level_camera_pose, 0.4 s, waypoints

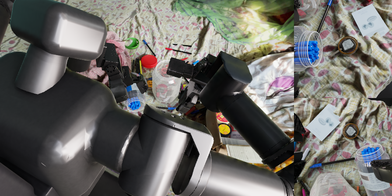R 123 707 493, -31 93 17, 22 -10 97, 17. L -59 753 556, 26 96 6, -94 27 -19, 82. Camera 860, 0 80 59, 100 0 0
R531677373469593517522490597017 L485688389526596506406527481082

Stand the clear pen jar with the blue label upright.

L489704389525597506405526480082
